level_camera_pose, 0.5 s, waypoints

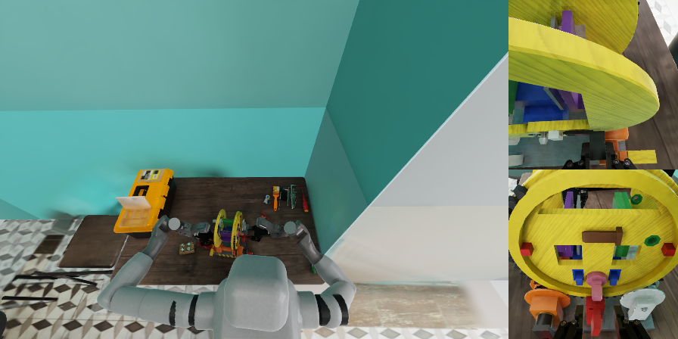R -40 1059 410, -86 49 12, 13 0 99, 32. L -239 1082 378, 70 70 -10, -14 1 -99, 16. Camera 1192, -1 77 64, 100 1 0
R490765353414549512513500599032 L440771345570570490486501401016

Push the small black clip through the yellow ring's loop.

R490765353414549512513500599033 L440770347570571491486501401000
